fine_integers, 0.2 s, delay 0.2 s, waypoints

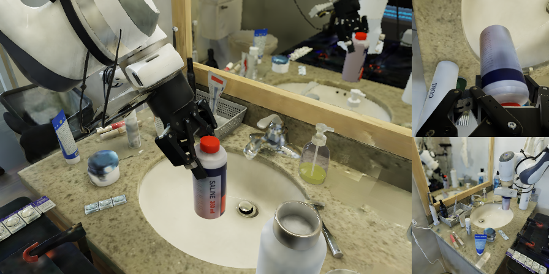R 399 -88 166, 13 -51 -85, 96 27 -1, 62. Camera 63 -366 523, 63 53 -57, 64 -76 0
39925,-8819,16643,16141,21298,-4736,6158

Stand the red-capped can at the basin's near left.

32780,4770,18090,14077,22388,-4026,2158
